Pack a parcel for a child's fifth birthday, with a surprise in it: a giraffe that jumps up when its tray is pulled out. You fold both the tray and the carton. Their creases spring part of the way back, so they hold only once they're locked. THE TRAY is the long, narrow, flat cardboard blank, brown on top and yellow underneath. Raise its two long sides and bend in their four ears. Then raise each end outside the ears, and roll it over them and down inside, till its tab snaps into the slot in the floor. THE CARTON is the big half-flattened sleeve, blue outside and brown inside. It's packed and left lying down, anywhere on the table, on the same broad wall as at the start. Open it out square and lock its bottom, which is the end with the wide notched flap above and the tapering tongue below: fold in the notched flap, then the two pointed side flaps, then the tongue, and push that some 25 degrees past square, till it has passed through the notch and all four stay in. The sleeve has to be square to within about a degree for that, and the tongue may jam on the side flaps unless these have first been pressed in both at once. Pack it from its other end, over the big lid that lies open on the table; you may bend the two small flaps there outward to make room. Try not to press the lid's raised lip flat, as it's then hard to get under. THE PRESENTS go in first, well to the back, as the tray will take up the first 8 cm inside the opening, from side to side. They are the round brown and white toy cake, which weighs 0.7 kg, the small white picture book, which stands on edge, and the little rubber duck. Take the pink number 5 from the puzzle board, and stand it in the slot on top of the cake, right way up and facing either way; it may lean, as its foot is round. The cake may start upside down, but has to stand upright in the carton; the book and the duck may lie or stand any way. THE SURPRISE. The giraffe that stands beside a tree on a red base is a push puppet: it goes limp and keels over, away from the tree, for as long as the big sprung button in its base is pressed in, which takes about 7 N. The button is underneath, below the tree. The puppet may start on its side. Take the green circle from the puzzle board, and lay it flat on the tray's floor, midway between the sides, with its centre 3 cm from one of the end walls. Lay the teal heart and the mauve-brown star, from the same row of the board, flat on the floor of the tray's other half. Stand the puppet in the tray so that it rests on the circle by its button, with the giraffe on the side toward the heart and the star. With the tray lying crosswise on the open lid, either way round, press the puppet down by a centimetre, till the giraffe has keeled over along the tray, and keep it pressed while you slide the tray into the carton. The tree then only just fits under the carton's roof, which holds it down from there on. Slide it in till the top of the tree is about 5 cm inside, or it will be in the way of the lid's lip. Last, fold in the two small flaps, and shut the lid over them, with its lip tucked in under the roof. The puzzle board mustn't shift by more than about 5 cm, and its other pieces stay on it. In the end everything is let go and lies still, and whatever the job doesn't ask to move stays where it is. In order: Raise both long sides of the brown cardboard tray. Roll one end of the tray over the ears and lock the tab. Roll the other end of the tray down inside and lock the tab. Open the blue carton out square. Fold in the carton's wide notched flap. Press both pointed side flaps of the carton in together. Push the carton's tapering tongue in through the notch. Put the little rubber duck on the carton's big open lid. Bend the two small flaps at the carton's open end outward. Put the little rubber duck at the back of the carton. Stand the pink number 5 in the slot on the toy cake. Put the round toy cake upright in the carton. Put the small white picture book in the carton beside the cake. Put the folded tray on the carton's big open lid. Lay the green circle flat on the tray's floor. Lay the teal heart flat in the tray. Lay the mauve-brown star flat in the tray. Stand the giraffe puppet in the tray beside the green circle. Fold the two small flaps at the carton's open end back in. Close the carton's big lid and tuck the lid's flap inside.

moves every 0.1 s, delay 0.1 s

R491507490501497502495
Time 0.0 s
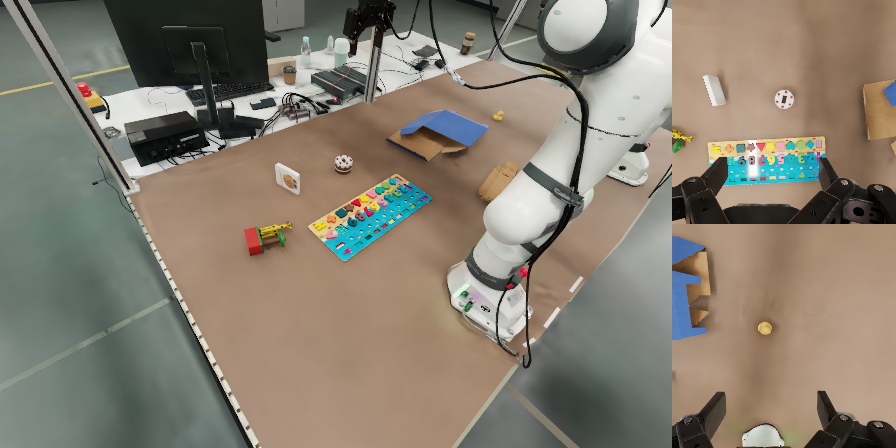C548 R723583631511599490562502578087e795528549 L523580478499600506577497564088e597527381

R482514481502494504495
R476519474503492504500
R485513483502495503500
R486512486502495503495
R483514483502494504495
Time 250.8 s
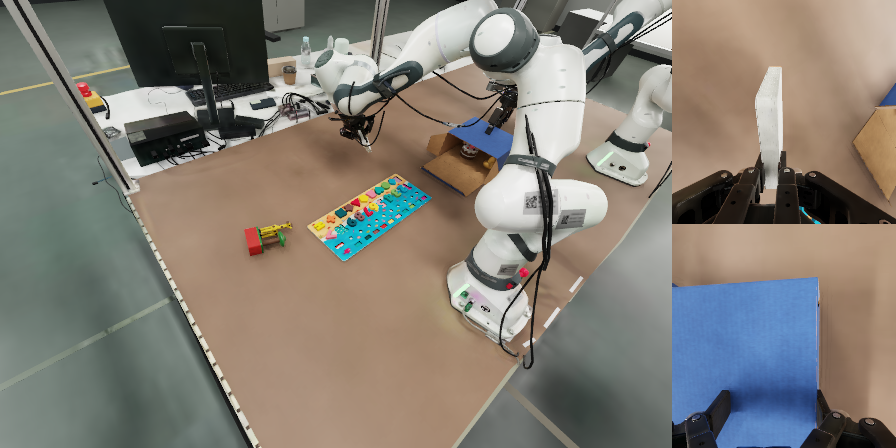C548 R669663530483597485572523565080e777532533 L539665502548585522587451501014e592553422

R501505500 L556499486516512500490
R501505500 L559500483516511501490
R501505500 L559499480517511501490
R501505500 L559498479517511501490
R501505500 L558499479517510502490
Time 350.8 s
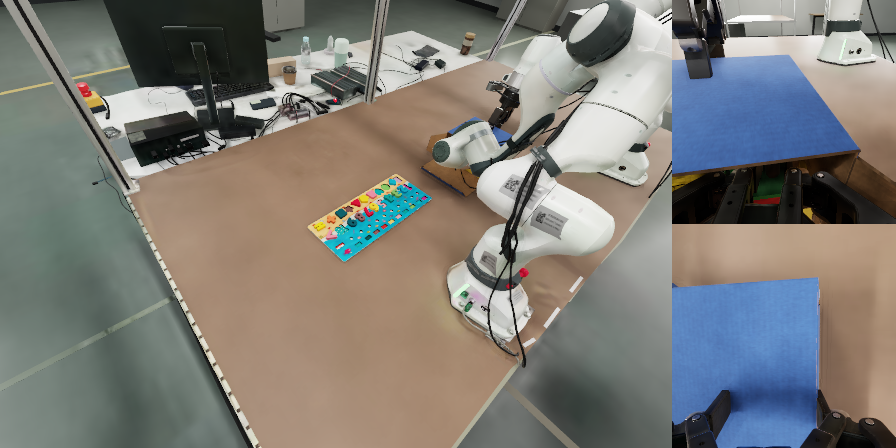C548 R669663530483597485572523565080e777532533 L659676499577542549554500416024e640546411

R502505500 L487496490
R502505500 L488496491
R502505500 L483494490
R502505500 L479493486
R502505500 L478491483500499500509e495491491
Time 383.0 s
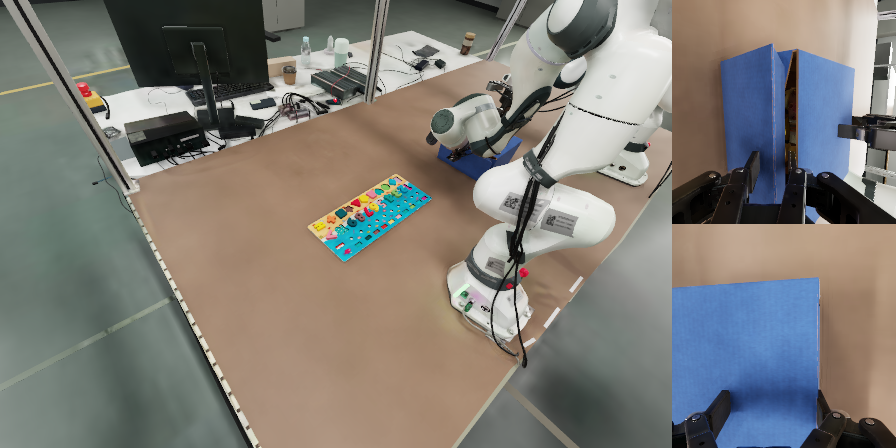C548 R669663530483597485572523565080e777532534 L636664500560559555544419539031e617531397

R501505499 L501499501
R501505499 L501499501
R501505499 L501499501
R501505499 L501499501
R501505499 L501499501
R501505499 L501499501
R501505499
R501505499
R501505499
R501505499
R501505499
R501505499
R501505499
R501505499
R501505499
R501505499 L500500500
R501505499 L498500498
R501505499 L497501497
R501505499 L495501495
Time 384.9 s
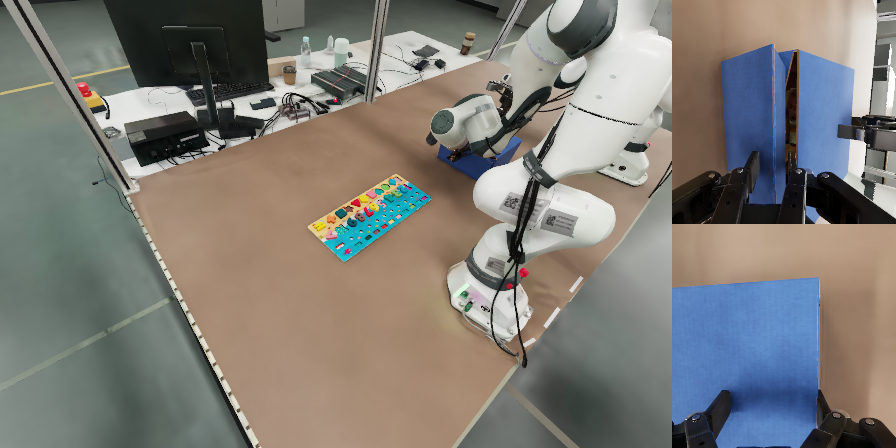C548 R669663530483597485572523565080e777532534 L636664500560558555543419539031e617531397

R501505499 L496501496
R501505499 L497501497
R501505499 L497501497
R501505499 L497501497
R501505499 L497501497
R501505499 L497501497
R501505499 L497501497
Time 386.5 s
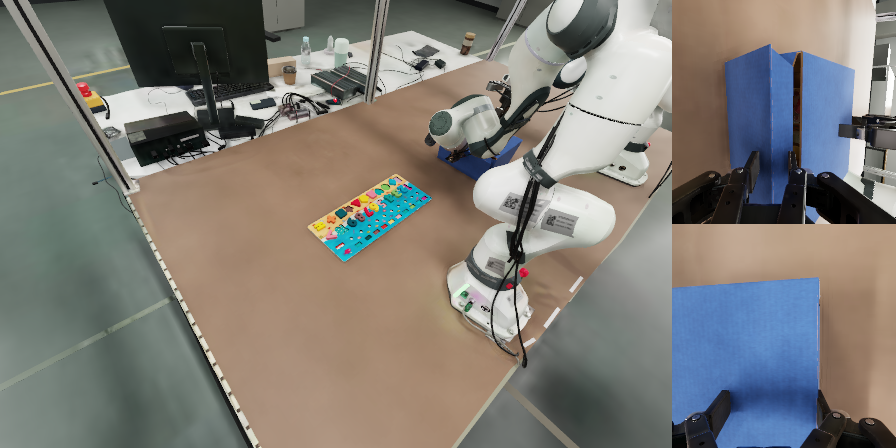C548 R669663530483597485572523565080e777532534 L635664499561557555542418539031e617531397

R501505499 L505501504502500498500
R501505499 L505501504502500498500
R501505499 L505501504502500498500
R501505499 L504502503
R501505499 L502502502
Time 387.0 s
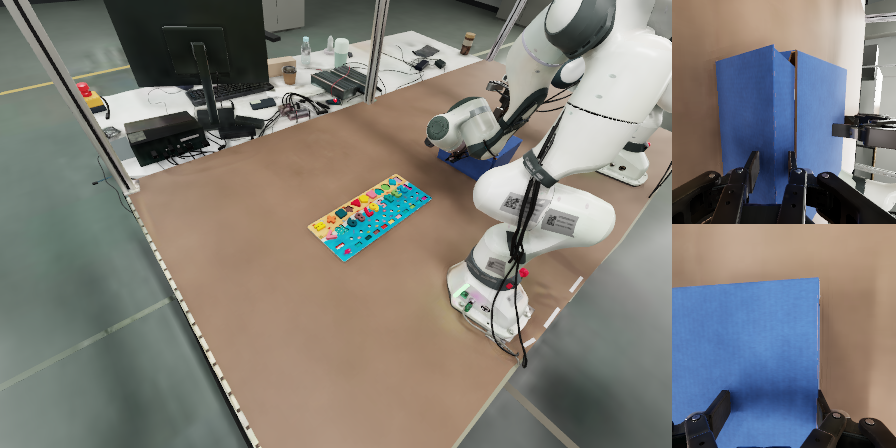C548 R669663530483597485572523565080e777532534 L636663500563553557539415536031e617532398

R501505499 L501503501
R501505499 L501503501
R501505499 L501503501
R501505499 L501503501
R501505499 L501503501
R501505499 L501503501
R501505499 L501503501
R501505499 L501503501
R501505499 L501503501
R501505499 L501503501
R501505499 L501503501
R501505499 L502501501
R501505499 L502500502
R501505499 L503498503500500500511
R501505499 L504497503500500500511
R501505499 L505496505499500501509
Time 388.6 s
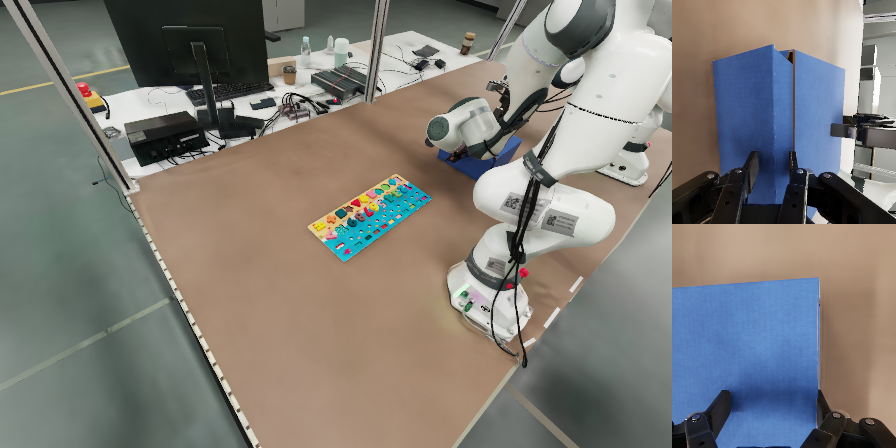C548 R669663530483597485572523565080e777532534 L637663501563553557539415535042e617532398

R501505499 L506496506498500502500
R501505499 L507496507497500503500
R501505499 L508495508497500502500
R501505499 L506495506
R501505499 L505495505499500500500
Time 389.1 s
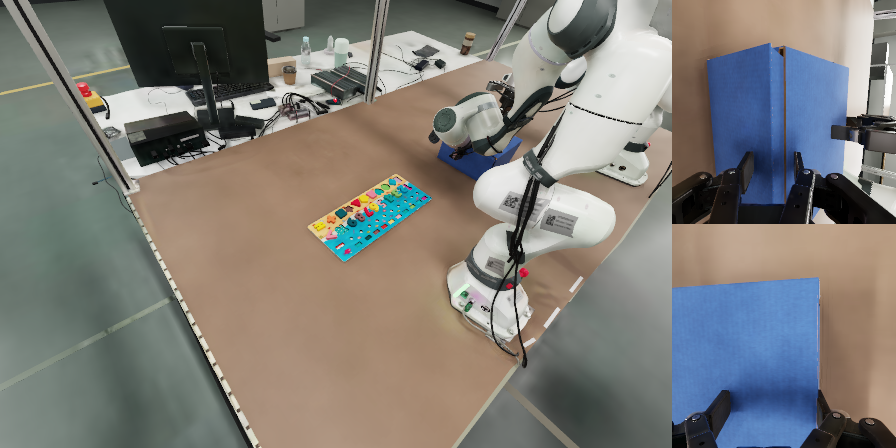C548 R669663530483597485572523565080e777532534 L639663503560558555543419539042e618532398

R501505499 L504496504499500501500
R501505499 L506496506
R501505499 L507496507499499502500
R501505499 L505497505
R501505499 L503497503
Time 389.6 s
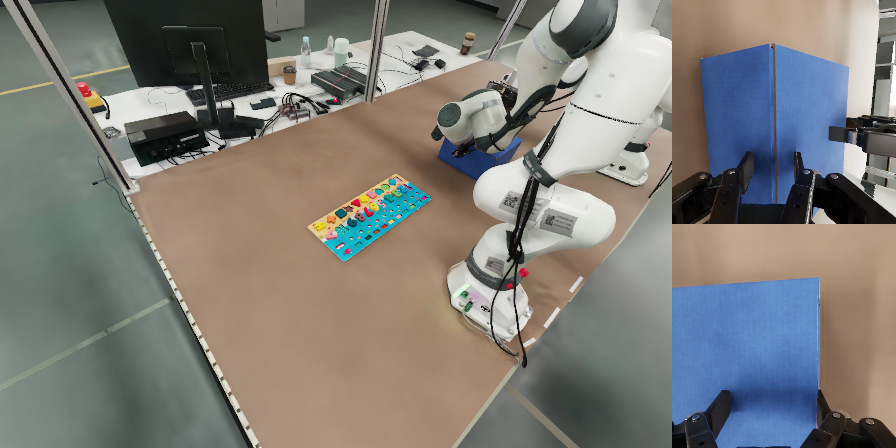C548 R669663530483597485572523565080e777532534 L641662504559560554545420541042e619532398

R501505499 L502497502
R501505499 L502497502
R501505499 L502497502
R501505499 L502497502
R501505499 L502497502
R501505499 L502497502
R501505499 L502497502
R501505499 L502497502
R501505499 L502497502
R501505499 L502497502
R501505499 L502497502
R503498500 L495492497
R504492501 L489487491
R508483505 L481480484500501499510
R510475509 L476483477499501500510
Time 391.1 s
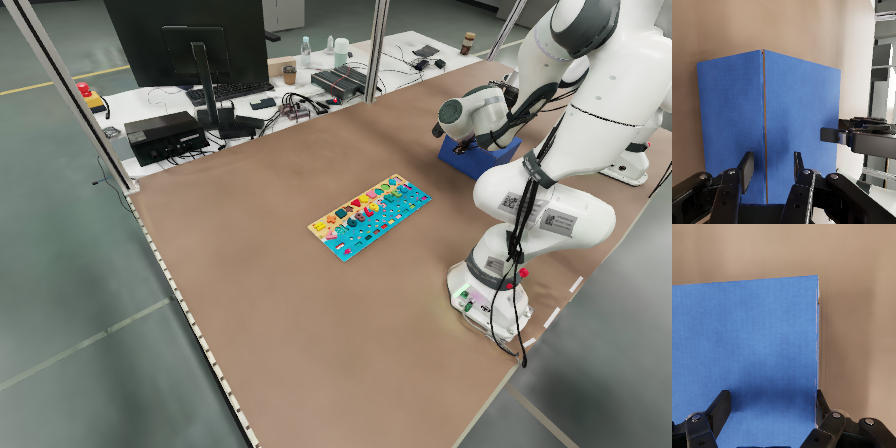C548 R670662530483597484572523565080e778531533 L639658503559559555544419540043e617530393

R514469513 L475478475499500501526
R517468514 L475474475499500501518
R518467515 L474472474499500501535
R518467516 L473473475499500501526
R511480509 L483487483499500502517
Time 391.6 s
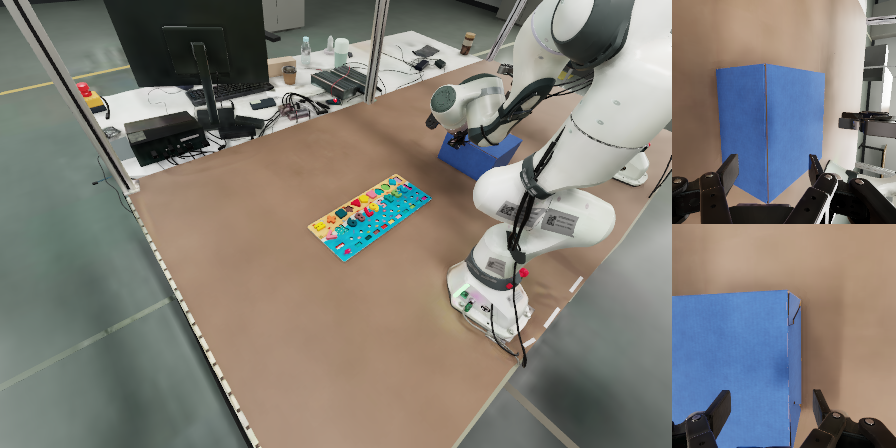C548 R677646537483597485572523565080e790526533 L626642492560559555543419540079e605525375

R504493503 L494499491498501502509
L500509498
R499498501 L499507499
R500495501 L497503498
R500496501 L497504497
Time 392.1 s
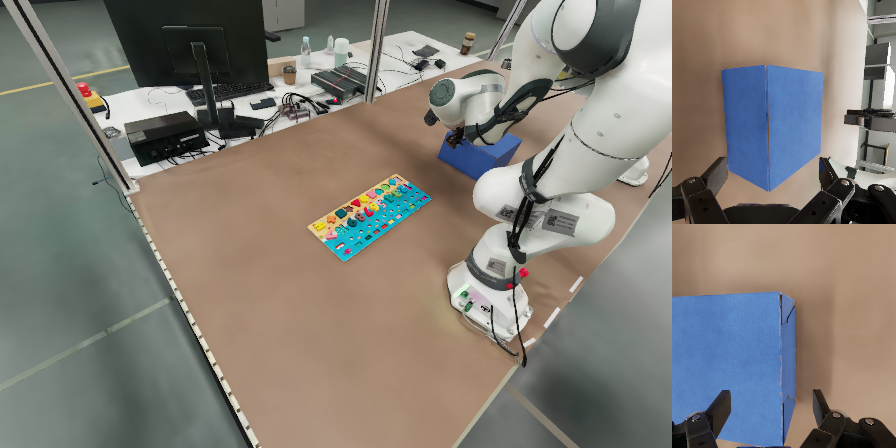C548 R678645538484597485572523565080e794525533 L625641491560560554544420540088e602524369

R501497501 L497504497
R501497501 L497504497
R500497501 L497504497
R500496501 L497504497
R500496501 L498503498
R500497501 L499502499
R501497501
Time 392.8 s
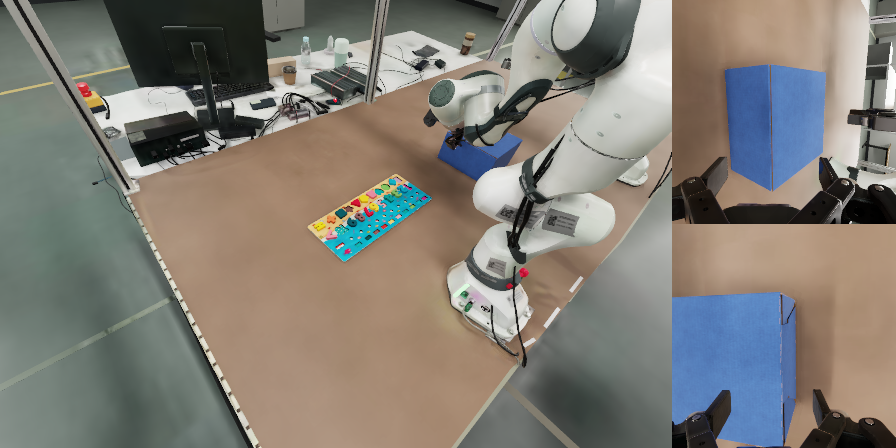C548 R678645538484597485572523565080e794525533 L625641490559560553545420541088e602524369

R501497501
R500497501
R500497501
R500496501
R500496501
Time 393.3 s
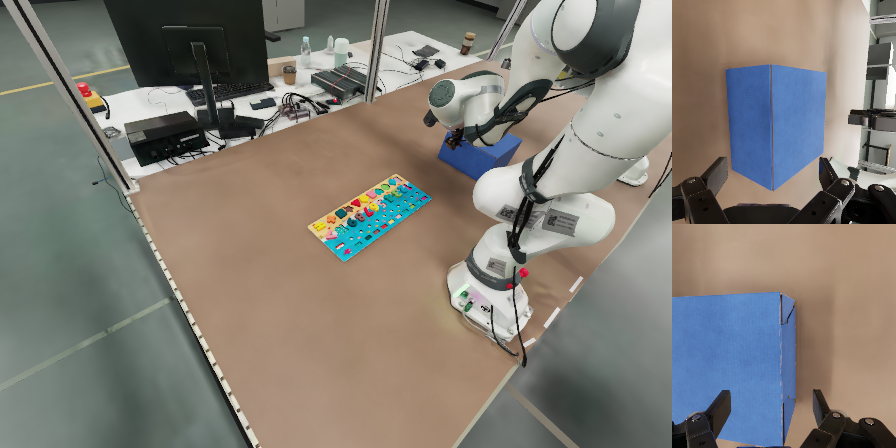C548 R678645538484597485572523565080e794525533 L625642490559561553545420541088e602524369

R500497501
R501497501
R501497501
R500497501
R500497501
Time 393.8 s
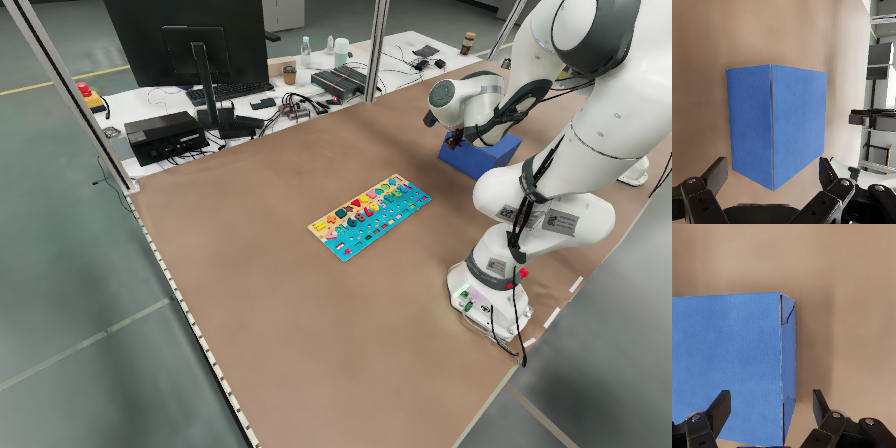C548 R678645538484597485572523565080e794525533 L625642490559561553545420541088e602524369

R500496501
R500496501
R500497501
done
